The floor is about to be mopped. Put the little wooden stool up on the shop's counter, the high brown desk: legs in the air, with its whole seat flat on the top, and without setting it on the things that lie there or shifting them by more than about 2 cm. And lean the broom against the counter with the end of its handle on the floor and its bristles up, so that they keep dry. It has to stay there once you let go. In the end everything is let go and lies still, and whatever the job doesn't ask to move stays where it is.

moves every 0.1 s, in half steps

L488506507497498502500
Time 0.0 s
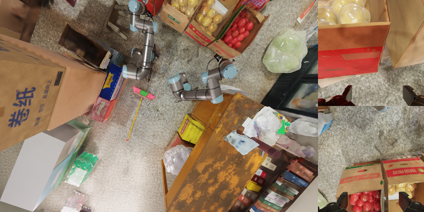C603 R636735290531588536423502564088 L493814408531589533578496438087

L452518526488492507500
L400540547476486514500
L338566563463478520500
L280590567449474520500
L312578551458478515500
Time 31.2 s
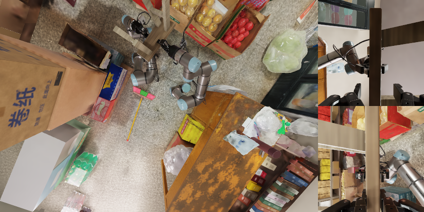C603 R512715314437555554545583467024 L496730329560442445453419535060

L490512511
L489510509
L491510508
L491510508
L492508507
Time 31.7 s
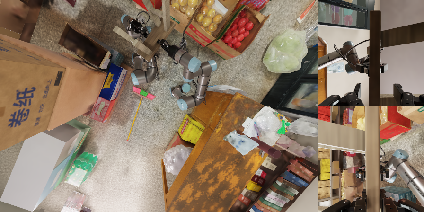C603 R512715314437555554545583467024 L494731330560442445453419535060

L494508506
L494506506
L496506505
L496506505
L496506505
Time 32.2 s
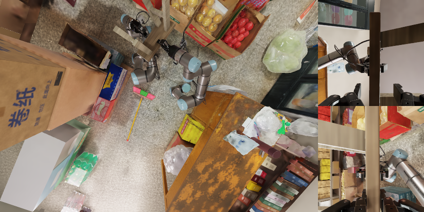C603 R512715314437555554545583467024 L493732331560442445453419535060

L496506505
L494506506
L493506504
L493506504
L493506504
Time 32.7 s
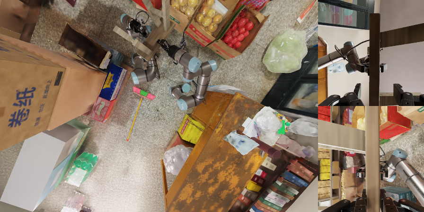C603 R512715314437555554545583467024 L493733332560442445453419535060

L496506505
L498506504
L499504503
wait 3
R474480464502492508490
R415424364506470526490
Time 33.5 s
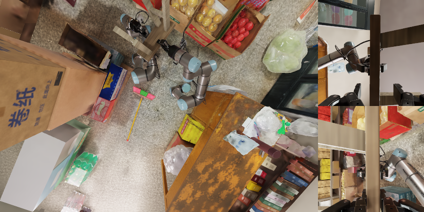C603 R512715314436555554545583467024 L492734332560442445453419535060

R358354215512436551490
R370362228511440549490
R403388276509452539490
R420358178506432550490
R449394247503446537490
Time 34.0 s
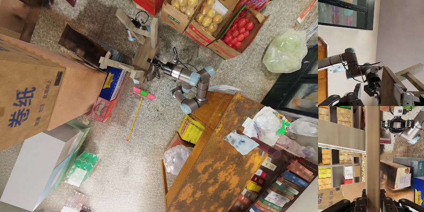C603 R495698282415537537533593482024 L492734332560442445453419535060

R464416294503456528490
R491388197502434538490
R501414261501448530490
R505432304500458523490
R536418249500444528490
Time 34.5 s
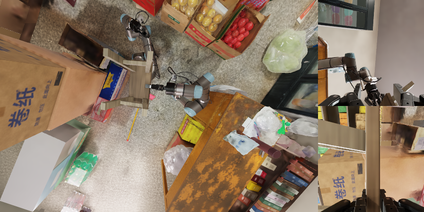C603 R490682242402520510519598491024 L492734332560442445453419535060

R547426261499446526490
R543440301499454522490
R536458360499468514490
R522478422500482507490
R511490463499492503490
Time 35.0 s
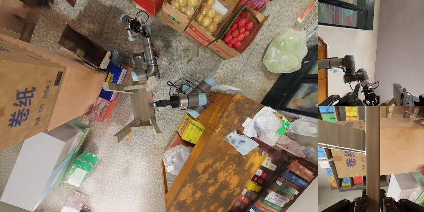C603 R496674214401509488510599494024 L492734332560442445453419535060

R506496483
R504498491
R502498496
hold
hold
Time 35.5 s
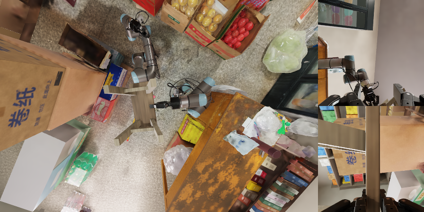C603 R496673212401509487510599494024 L492734332560442445453419535060

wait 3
R497502495500496500490
R492502470500486500490
R484500430499470503490
R479500382499450503490
R481500330499430505490
R491502280497410506490
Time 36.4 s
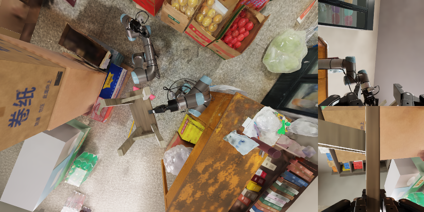C603 R494673200405508469510599495024 L492734332560442445453419535060

R512508233498392508490
R517508281497410506490
R546516255497400506490
R581524232497388506490
R574520282499408505490
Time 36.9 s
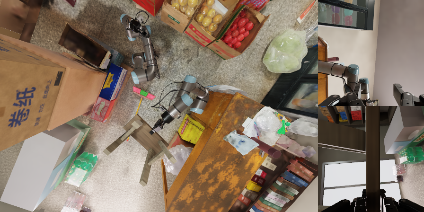C603 R496674168428504430508600498024 L492734332560442445453419535060

R615530254497394506490
R658540240497380506490
R636536293496402505490
R680548278496388505490
R640538343497418502490
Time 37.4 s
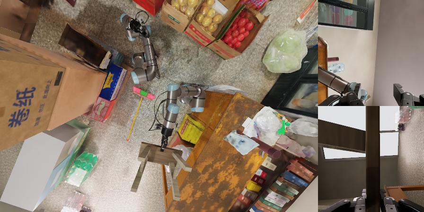C603 R515679132476501403505600500024 L492734332560442445453419535060

R685550329498402504490
R728564327498388504490
R691554362498406504490
R728568366498394504490
R748576384498390504490
